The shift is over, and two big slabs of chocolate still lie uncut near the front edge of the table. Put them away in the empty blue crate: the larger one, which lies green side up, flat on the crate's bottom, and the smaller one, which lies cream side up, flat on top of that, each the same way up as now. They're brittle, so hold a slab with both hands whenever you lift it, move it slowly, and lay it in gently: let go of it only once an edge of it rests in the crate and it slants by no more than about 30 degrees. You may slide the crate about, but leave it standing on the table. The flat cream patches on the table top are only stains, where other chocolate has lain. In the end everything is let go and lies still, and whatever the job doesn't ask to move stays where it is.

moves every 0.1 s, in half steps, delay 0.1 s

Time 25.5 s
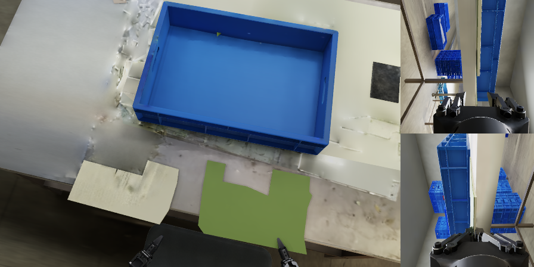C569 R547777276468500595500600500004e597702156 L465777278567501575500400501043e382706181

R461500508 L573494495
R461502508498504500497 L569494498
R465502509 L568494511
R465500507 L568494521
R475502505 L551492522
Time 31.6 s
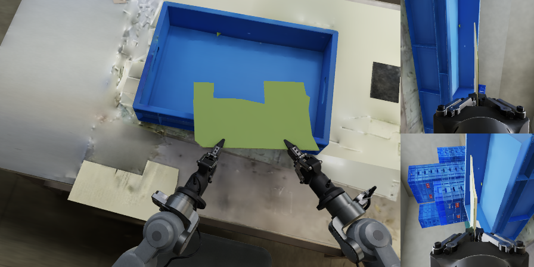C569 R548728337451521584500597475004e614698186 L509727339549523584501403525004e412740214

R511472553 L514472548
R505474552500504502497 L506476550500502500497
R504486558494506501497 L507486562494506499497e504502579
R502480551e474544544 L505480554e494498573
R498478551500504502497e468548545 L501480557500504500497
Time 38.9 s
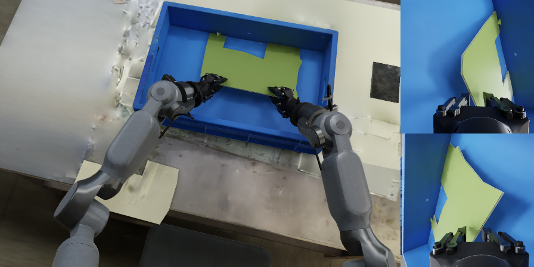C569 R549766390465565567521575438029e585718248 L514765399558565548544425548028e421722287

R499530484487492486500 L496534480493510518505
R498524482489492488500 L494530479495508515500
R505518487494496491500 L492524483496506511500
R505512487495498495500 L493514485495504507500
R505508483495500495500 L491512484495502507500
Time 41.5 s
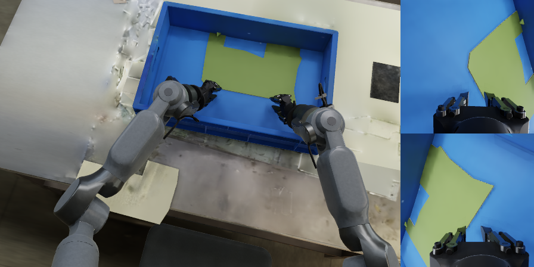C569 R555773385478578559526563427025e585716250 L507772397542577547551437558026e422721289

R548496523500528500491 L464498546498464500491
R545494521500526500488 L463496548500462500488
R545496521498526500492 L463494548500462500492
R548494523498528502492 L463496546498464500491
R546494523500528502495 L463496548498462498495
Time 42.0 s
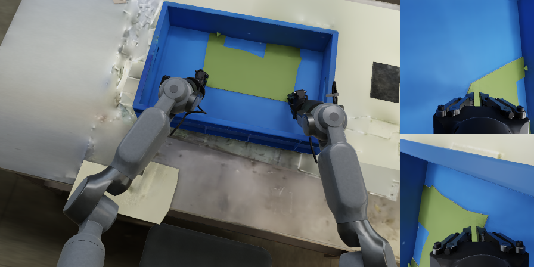C569 R567773389493579562508562422010e583716252 L497773407525578557531438572011e427721289

R537502519500522500491 L470504541498470498491
R526510515500516500495 L478512531500478500495
R509516513500508500500 L487520517500486500500
R497522507 L501524504e501494506
R489516504 L504518501e495494507
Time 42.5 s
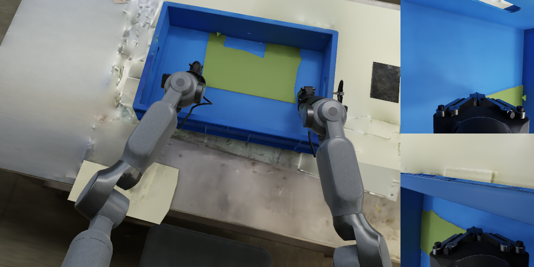C569 R575775393503579561496561421000e580715256 L492776415513579560515439577000e433719292

R486512503 L502510502
R482506504 L510504498
R482504504 L513504493
R482504493 L511504485
R483504485 L506504480
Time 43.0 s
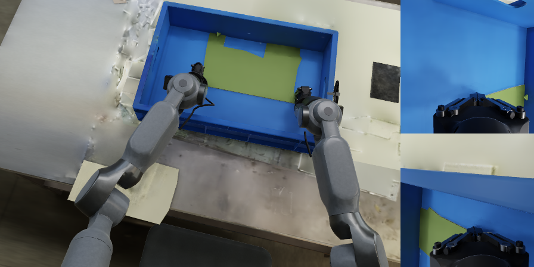C569 R573777393503579562496562422000e579716256 L493777415513579560515438577000e433718293

R485504477 L501504475e476506493
R485504475 L500504471e470506492
R487504474 L502504471
R489504476 L502504471
R496502480 L498502480
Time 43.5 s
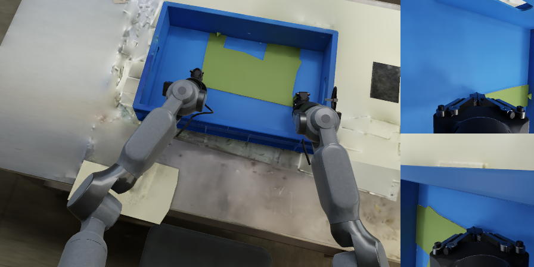C569 R572777388503579562496562422000e581718252 L492777409512579561514438577000e428720291

R502502487 L496500491
R509488492 L491488498
R513474493 L486476501
R510466500 L493466504
R505464503 L499464504
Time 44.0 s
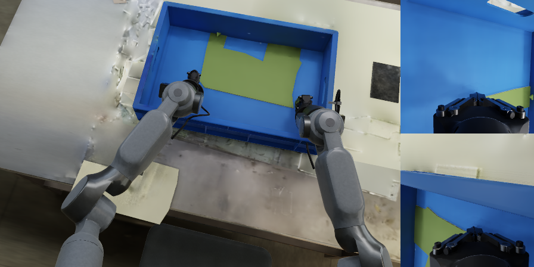C569 R573775385503579561496561421000e583718250 L489775407512579559515439578000e425720290

R499476504 L501474506
R499488504 L501488504
L500496502
L500496502
L500496502
L500496502
L500496502
hold
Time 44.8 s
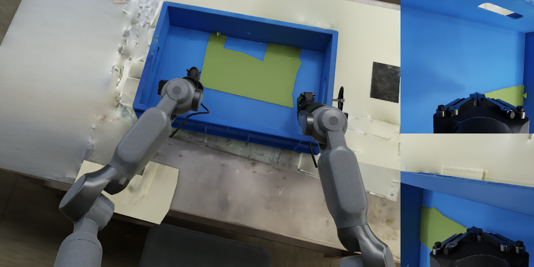C569 R573771386502579561496561421000e584717250 L490772408513579560515439578000e424719290

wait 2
R500490498 L500488500
R500478498 L500478500
R502454500 L498452500
R504436499 L498434500
R502414500 L500412502
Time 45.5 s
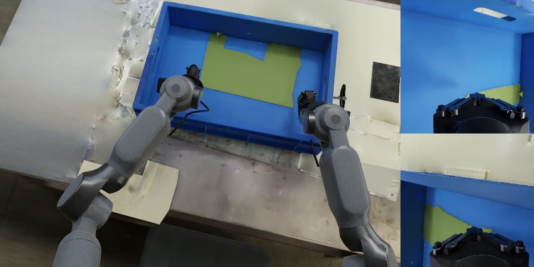C569 R573763385502579561496561421000e586715250 L489764407513580559515439578000e422718292

R502404500 L502402500
R498404492504498499514 L494404491504502499514
R494410481504496501506 L490412482506504499507
R485428456502492502507 L474432460507506496511e455506481
R479440439504488499500 L466442446509508496507e438516464
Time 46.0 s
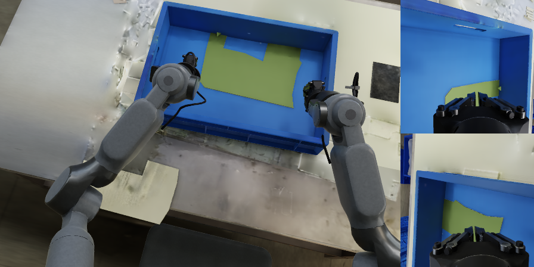C569 R571743381500579562497562421006e590711250 L487744404514578561516438576008e416714293

R476462433504488499513e549488449 L461466437507508496520
R478478433502488500511e550486447 L467474439507510494517
R484484434504488497507 L465482440507510494511
R491492457502494498500 L478488462507506496500
R487494456502494498510 L477492460508506498511
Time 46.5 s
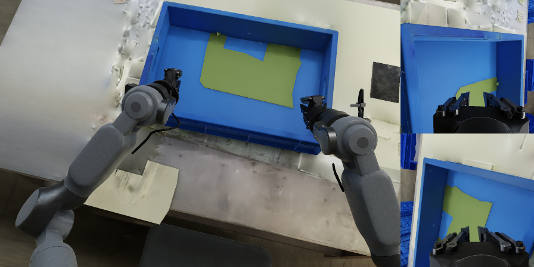C569 R564734366493577564505564423018e600709240 L477736390522573564518432571028e399717282

R478486443502490500510e540478455 L469494447507508496511
R476484431502488500507e546470448 L457494441507508496508
R495490456502492498500 L476494462505506497500
R489492457502492500510 L476500462505504497505
R481488445504490499510 L465506450507506496500
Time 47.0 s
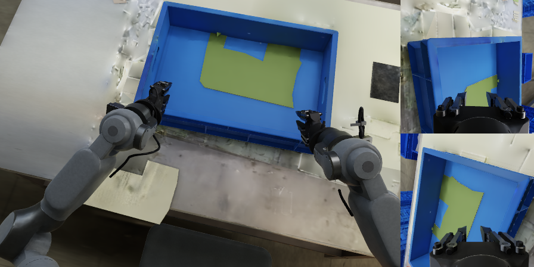C569 R558730352487575564511566425031e608705229 L470735378528568568520427565041e385718267

R476486433506488499506e531480443 L457512439507508496500
R487494458502494500500e523480461 L474508460505506497500
R491504457504496499505 L474512462505504497500
R479506447511494502505 L466516452507506494500
R476512431511494502500 L455524442507506496500
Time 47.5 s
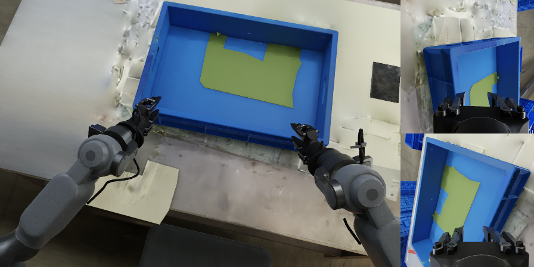C569 R553727341482572567515570430040e612703218 L462737367534562570520422559043e375716252

R488514451 L470516461504504497500
R488520451509498502500e500504429 L472516461504504497500
R481522447517500505500e498500400 L462514455509506496500
R473540428513498505500 L457526441507506496500
R483534446507498503500 L470518461e490486433
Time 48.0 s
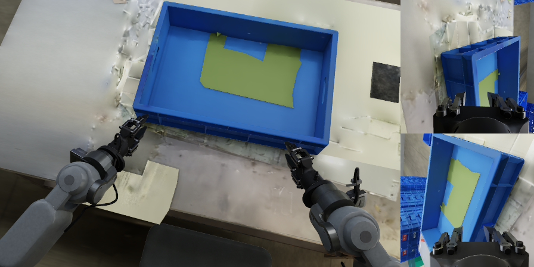C569 R547730327477560577514580442041e614700196 L452741354541555573520417552043e365708230

R487536446509500502500 L470518461504504497500e496488431
R480532443517500505500 L464516452507506494500
R472548424513498505500e495456405 L454528442505506495500
R483542444505500505500e492474438 L468518462504504497500
R481542445505500505500 L464518464504502497500
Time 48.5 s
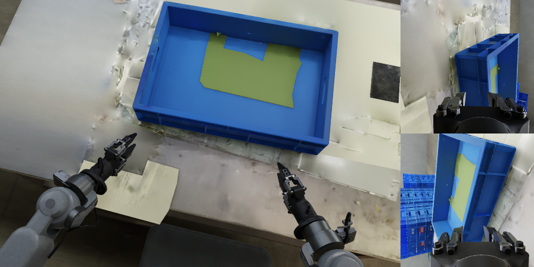C569 R542736315475549584510587452041e614692177 L444745343546550573519414547043e364702210

R480532443515500505500 L460516455507506496500
R473548426514498507500 L450530443505504497500
R483540444507498505500 L464520464e515488446
R487546446505500505500 L466522464504502497500
R483538444513500505500 L462516455509506494500
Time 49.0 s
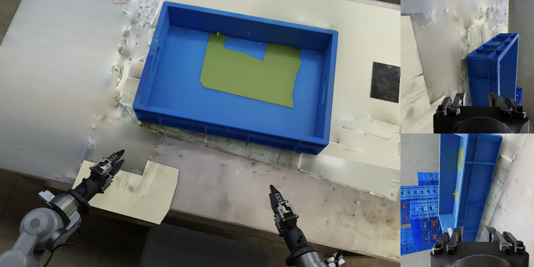C569 R538740304473535590507593465041e612686166 L437748333551543574518410540043e366698196

R480556431511500506500 L448532443505504495500
R488542451505500503500 L462522465
R490546453505502503500 L464522464504502497500
R488538449513500503500e468514462 L462518453509506496500e492458481
R489560435509500506500 L448534443505504497500e483448485
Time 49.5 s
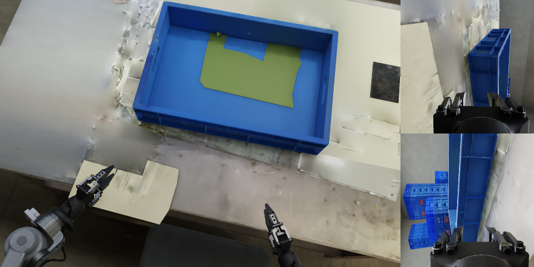C569 R535748292472523593505597478041e607687158 L428751322557535574515407532043e369693186

R495544456505502503500 L465526460
R495546456504502501500 L466524462502504498500
R492540451513500503500 L462518455509506494500e481466506
R490560439511500504500 L448534447507504494500e474458513
R494544458 L469532459
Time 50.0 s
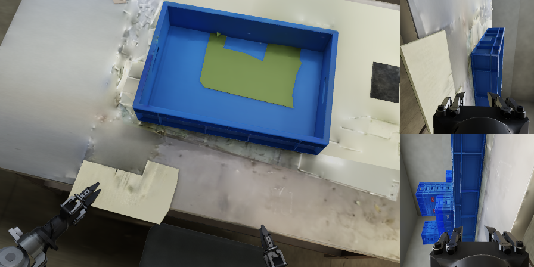C569 R533758280471512595502599488041e599691151 L419754311562526574513404524043e365684185

R494544462505500503500 L470536463505502497500
R491544457513498502500 L469534457514504491500e483500528
R494560450511500502500 L458546453511502492500e475498540
R495552466507502503500 L465556460511506494500
R496546478504502501500 L469556470513504491500
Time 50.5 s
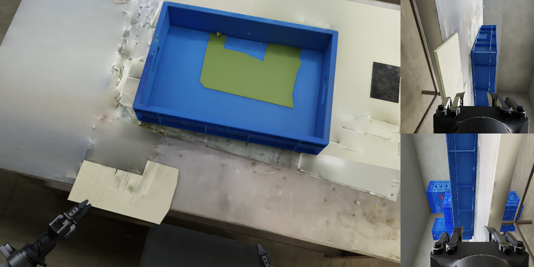C569 R532770269471503596500600497041e591698147 L410762300567512573506401511043e362684192

R495534485504500501500 L471550479511502492500
R498524490 L481534488505500495500e496524529
R500516498 L488532492504500497500e494518530
R498512500 L494530493504502497500
R498510500 L494532493504500497500
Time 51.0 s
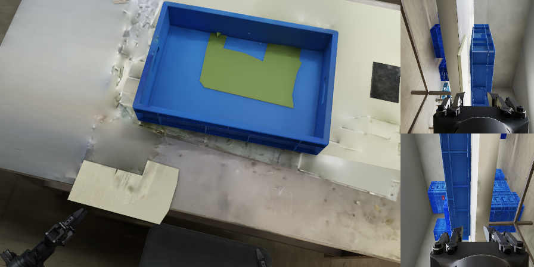C569 R531775267471501596500600499041e587703147 L406770297569503573501400503043e362693198

R498508498 L495526495
R498506498 L495522495502500498500
R496504499 L497514496e497508517
R496502499 L500516498e497506515
R495502497 L502516500
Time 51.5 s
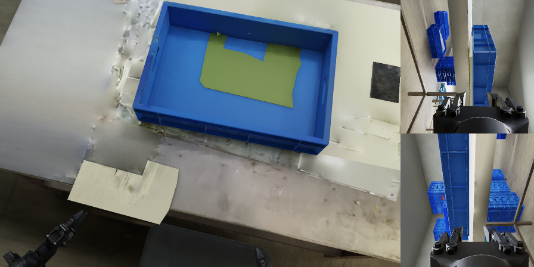C569 R532777268472501596500600499041e586704147 L405774297568500573500400501043e364698201

R497502496 L502518502
R497502496 L502514500
L501508496
L501504496
L501504496
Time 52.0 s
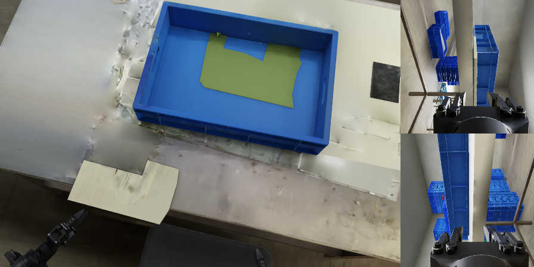C569 R531777267471501596500600499041e586704147 L405776297568500573500400501043e364699202

L501504496
L501504496
L502504498
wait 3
L502500508
L502500518
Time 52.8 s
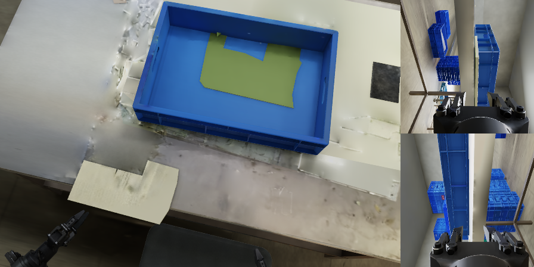C569 R531777267471501596500600499041e586704147 L405776297569501573500400501043e364700203

L508498531502500500494
L514498540502500500494
L523498540500500500485
L530498537500500500488
L526496527502502500487e496502519
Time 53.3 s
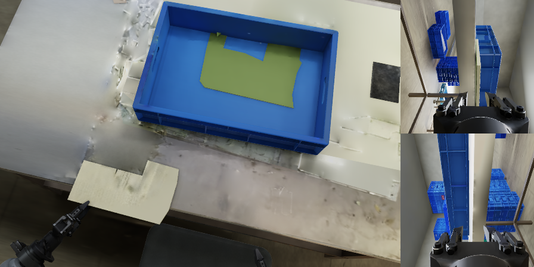C569 R531777267471501596500600499041e586704147 L408777305569501573500400501032e365702205

L518496519502500500493e494498520
L510498508500500500474
L507498503500502500477
L500500502500500500488
L500498502500500500495
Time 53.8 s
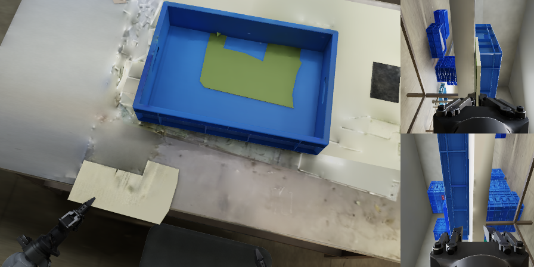C569 R531777267471501596500600499041e586704147 L412776308569500573500400501006e364703207

L500498502500500500495
L498498502500500500495
L508498500
L516500499
L533498493
L547498488
L562500483
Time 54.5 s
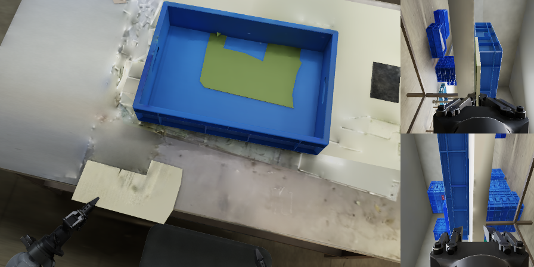C569 R531777267471501596500600499041e586704147 L416776308569500573500400501006e365703206

L570500482
L575498479
L575498479
L576498481
L574498481500500500495
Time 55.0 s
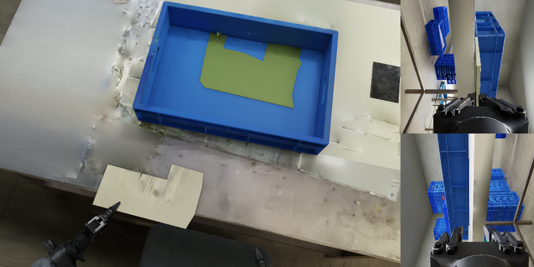C569 R531777267471501596500600499041e586704147 L433776304568500573500400500006e368705201

L574498481
L573500479
L573500479e531520471
L574500481500500498495e535522470
L571498486
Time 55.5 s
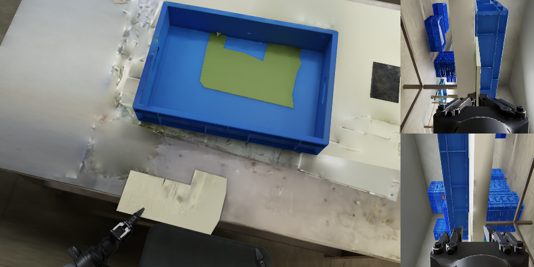C569 R531777267471501596500600499041e586704147 L453776299568500573500400500006e375709194

L571498486
R506500499 L574498481
R514500497 L574498481500498500495
R527500492 L574500481
R539500490 L574500481
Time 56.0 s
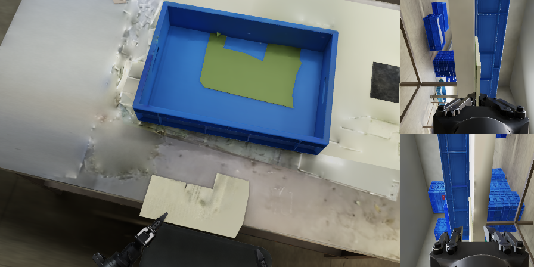C569 R532776267471500596499600500041e586704147 L469776295567500574500400500006e382714190

R541502492 L572500483
R540502494 L572500483
R524502509 L572500483
R510502520 L566498482e543518481
R504500520 L543500489e531512483
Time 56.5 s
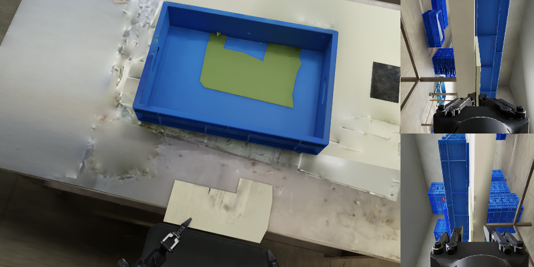C569 R540777267471501596500600499041e590701148 L487776291567500574500400500006e391719187

R499498523502500500494 L533500491
R495498527502500500494 L533500493
R493498528 L535500491
R495500515 L520500496
R495500513500500502489 L512500498
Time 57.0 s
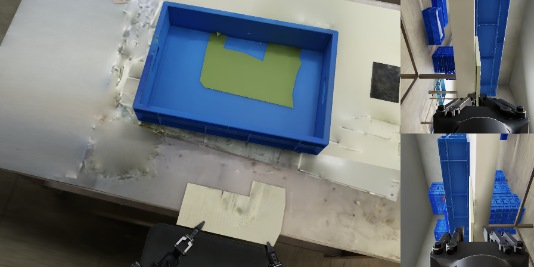C569 R540777272471500596500600500036e589704150 L495776289567500574500400501006e396721185

R495500515500500500489 L510500498
R498500519500500500493 L511500496
R497500517 L511500496e492502510
R497498513 L510500498e490502512
R494500511500502500495 L506500499
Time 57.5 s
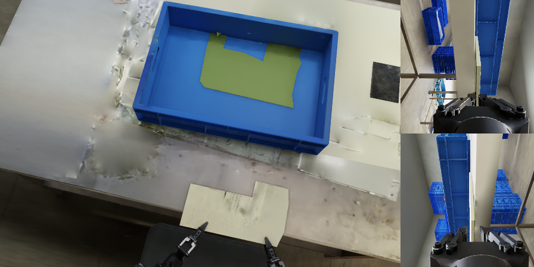C569 R539777276471500596500600500026e589706151 L498776289567500574500400501006e397722185

R495500513500502500495
R496498511
R499498506500500500477
R500500502500500500478
R500500500500500500488
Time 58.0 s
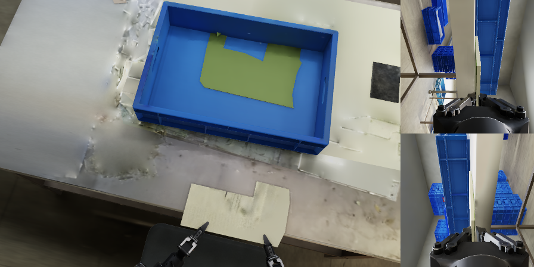C569 R538776278471499596499600501006e588707152 L498776289567500574500400500006e396722186

R500500500498500500494
R500502500498500500494
R500500500500500500494
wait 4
R500496500 L500494500
R500490500 L500488500
R499478504 L498476502
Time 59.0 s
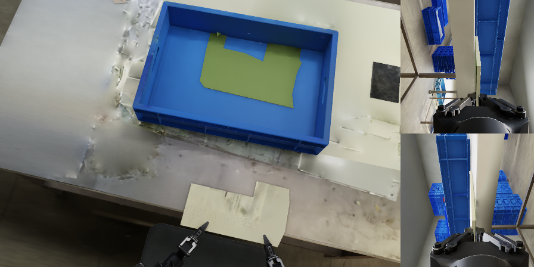C569 R538776278471500596499600500006e588707152 L498776289567500574500400501006e396721186

R498466509 L497466505500498500495
R495448515502496500494 L492448512502496498495
R491438518 L489438515502496498495
R487428525502494500494 L486428519502494500495
R481424528502492500494 L482422522502492500495
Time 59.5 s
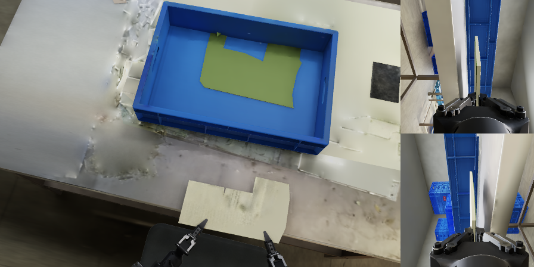C569 R537767281470501595499600499006e593702152 L497767290565502576500400502006e393718183

R480420533502492500494 L478418523504492497494
R478420533502492500494 L477420525504494497495
R481422535502492500494 L481422526502494498494
R483424538502492500494 L483422528502492500494
R493430544500492500494 L493428536500492500494
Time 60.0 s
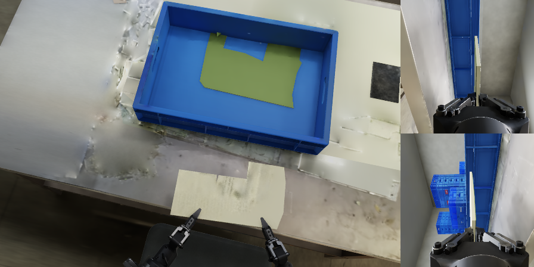C569 R532750289464502593499600498006e600695155 L492750296560502580500400502006e389712180

R502436549500492500494 L501434543500494498494
R511442555500492498494 L512442549498496498494
R518450560496494499494 L519450555496496499494
R512462540 L514462538e524526507
R516466540500496500494 L516466538500496498494e527530513
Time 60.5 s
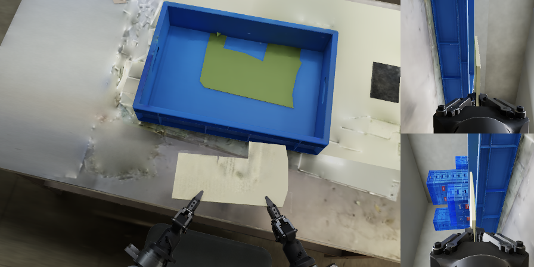C569 R535738301460505591499600494006e608691162 L494738306557506582501400507006e392715182

R525472552494496501494 L524472548494496499494
R519468545 L521468543
R519466545500496498494 L521466543498498498494
R525470554494496499494 L526470550494496499494
R519466545 L521466541e514536546
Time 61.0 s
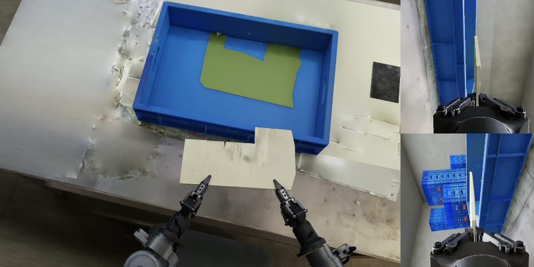C569 R542734314457512590498599486006e611690168 L500733318555512583501401513006e400725188

R519468545500496498494 L521468541498498498494e509534555
R527472554494496499494 L528472549492498500494
R521466545 L523466540
R520466547500496498494 L523466540497498496494e518530560
R525472554494496501494 L526472550494496499494e522536577
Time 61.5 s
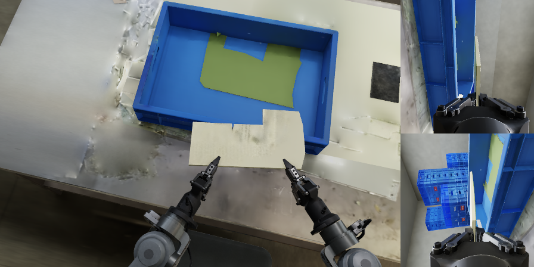C569 R547729325455516588499598481006e614691176 L506729328553517583501402520006e407734201

R521468545 L523468540
R521470545498498498494 L523472540498498498495
R525474554492496500494 L528476549492498500495e530526580
R522468547e490538529 L523468540e512518577
R520468547498498500494e486544531 L523468540498498498495
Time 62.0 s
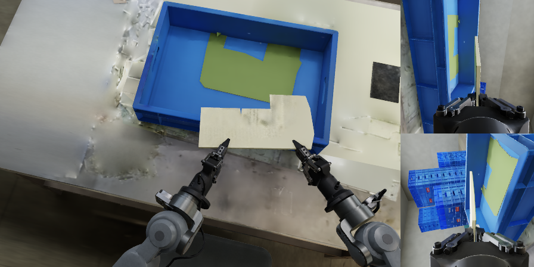C569 R553724335453521586499597476006e615695183 L512724338551521584500403524006e413740217

R525472554494498501494 L528474549494498499495
R522466547 L524468540e518508576
R518472549498498500494 L521472545498498498494e505500587
R520480559492498502494e478550564 L524478556492500502495
R514476546e473550546 L517476542
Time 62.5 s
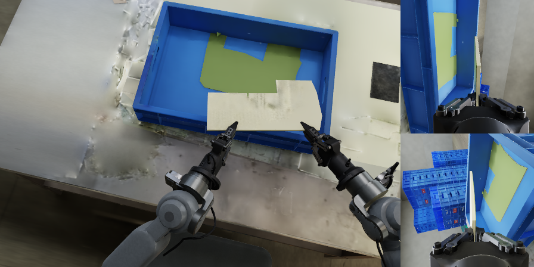C569 R560720349451527583500595469007e612703194 L518720351549528582501405531007e417742237

R504478548498502502494 L508480547500502498494
R504492558494504501494 L507492562494504499494e495486577
R501488545e471538549 L503488546e486484570
R492492542498504502494e463546546 L497492547500504500495
R490504551495508503494 L496504562496506499494
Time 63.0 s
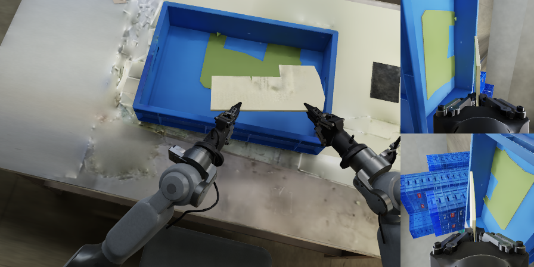C569 R561719359454530583499594465006e606713207 L520719362552531580502406535007e419740252

R487498546498506502494 L493498555496504501494
R484498544498504502494 L489500555496506501494e487482548
R484506552494506501494e459532557 L489506566496508499494e485478554
R483502546496506501494e455534552 L489504557496506501494
R481500547498506502494 L488502560496504501494
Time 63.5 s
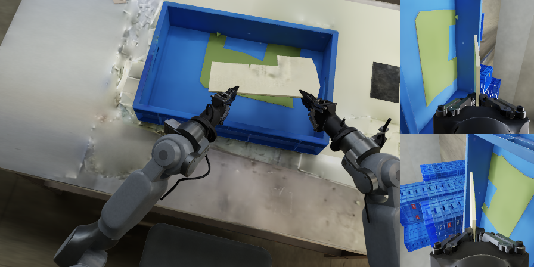C569 R560722370459534585496592461006e600719218 L519721375556535575505408539007e418736263

R480504553496506503494 L487504568496506499494
R481502545496504503494 L487504558496506499494
R482500542496504503494 L489504555496504499494
R484500542496506501494e470508545 L491504555496504499494
R482500540e472506541 L490502551496504499494
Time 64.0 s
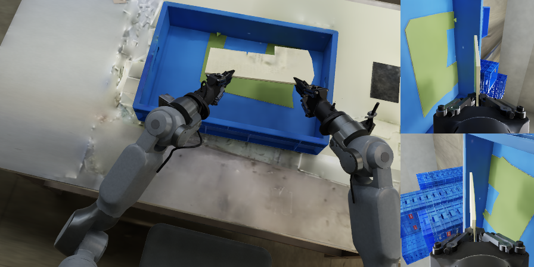C569 R558725381464538585492590457006e593721229 L517724389560539570508410543007e419732272

R483496526500502502494 L491498535
R486496521 L493498528500502498494
R488496519498502500494 L493498528500504498494e494484522
R488494519 L493496526e494484522
R489494517 L496494521500502500494
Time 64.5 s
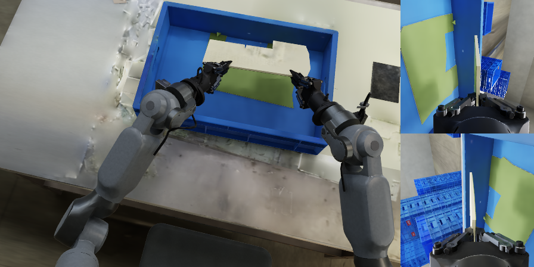C569 R556726388467540586491589455006e589722236 L515726397563540567509411545006e419729278

R493498514500500500494 L497496517
R491496508 L498496513
R491496508 L498496513500500498494
R492496510500500500494 L499496515
R490496512 L497496517498502498494
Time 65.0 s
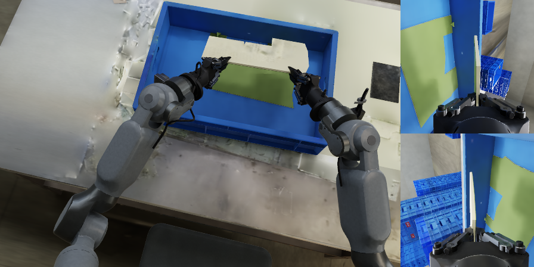C569 R556726390468540586490589455006e588721238 L515726400563541566510411545006e419727280

R491494508 L498494513
R493494504 L499492506
R494492501 L498492502
R494492501 L498492502
R494492501 L498492502
R494492501 L498492502
R494494501 L498492502
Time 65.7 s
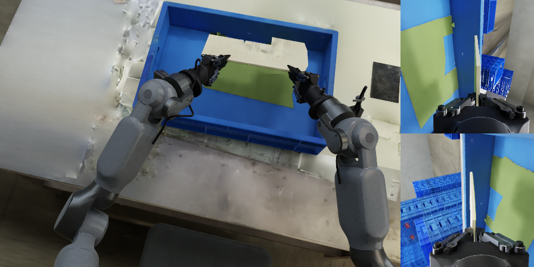C569 R555727392468541586490588454006e587721240 L515727401564542565510412546006e420726282

R494496499 L500494502
R496496499
R496498499
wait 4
R498508502 L502508502
R499518504 L503518504
R500542508 L502540508
